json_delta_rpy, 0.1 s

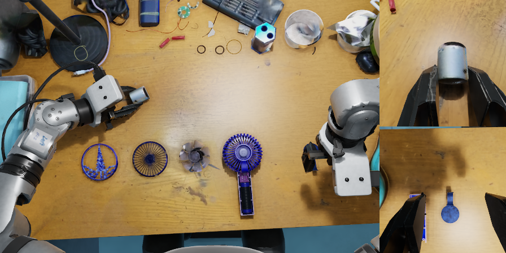R 162 -205 81, -47 -1 -88, -2 100 0, 59. L 316 142 16, 32 -72 -61, -91 -41 0, 28. Camera 165 -4 714, 12 5 -99, -4 -100 -6

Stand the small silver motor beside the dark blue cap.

{"right": {"position": {"x": -0.3, "y": 0.1, "z": 0.1}, "rotation": {"roll": 0.0, "pitch": 0.0, "yaw": 0.2}, "grip": 0.75}, "left": {"position": {"x": 0.2, "y": -0.1, "z": 7.0}, "grip": 0.26}}
